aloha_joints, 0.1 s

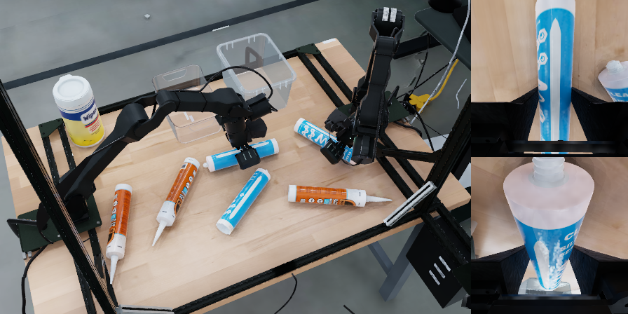R joints 54 88 34 -52 27 120, -69 -315 20, 46 22 -86, -45 89 -2, 46. L joints 2 139 115 -56 1 5, 4 -46 24, -2 -18 -98, -100 8 1, 47. Camera -843 352 1225, 56 -25 -79, -40 -91 0
[0.034, 2.425, 2.011, -0.977, 0.010, 0.091, 0.58, 0.943, 1.543, 0.595, -0.907, 0.474, 2.094, 0.58]

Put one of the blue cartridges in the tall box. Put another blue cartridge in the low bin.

[0.043, 2.398, 2.073, -1.067, 0.013, 0.100, 0.39, 0.932, 1.485, 0.674, -1.049, 0.478, 2.085, 0.40]
